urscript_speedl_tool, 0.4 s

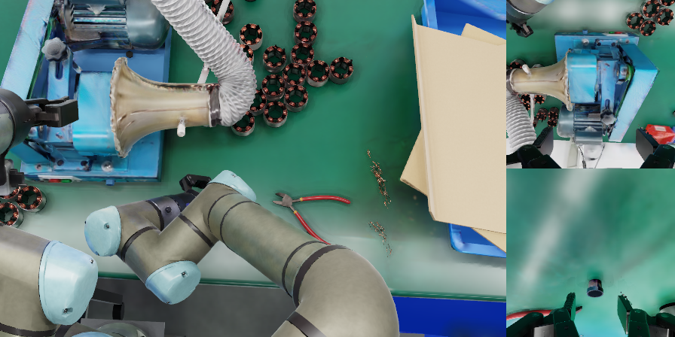R -45 1216 246, 62 72 32, -46 0 89, 48. L -307 837 309, 2 88 48, -100 1 2, 87. Camera 1256, 0 97 25, 100 0 0

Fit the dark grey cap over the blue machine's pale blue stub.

speedl(in_tool([0.006, 0.000, 0.016, 0.00, -0.01, 0.00]), a=5) # right
rq_move(126) # right
speedl(in_tool([0.000, 0.000, 0.000, 0.00, 0.00, 0.00]), a=5) # left
rq_move(1) # left
